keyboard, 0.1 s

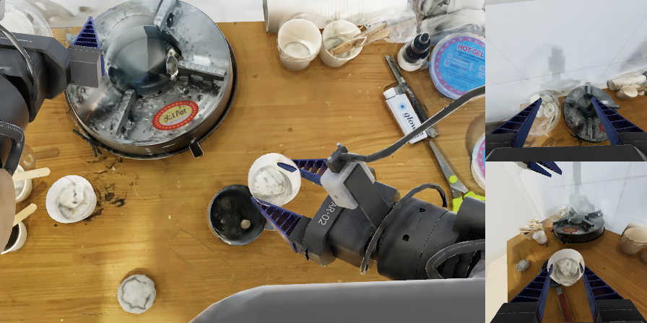R 33 782 130, -81 39 44, 54 22 81, 54. L -210 658 282, 10 58 81, 99 1 -13, 103. Camera 880, 0 98 20, 100 0 0

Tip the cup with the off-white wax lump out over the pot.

R> d13 f1 w8 i1 e3 l1 x7
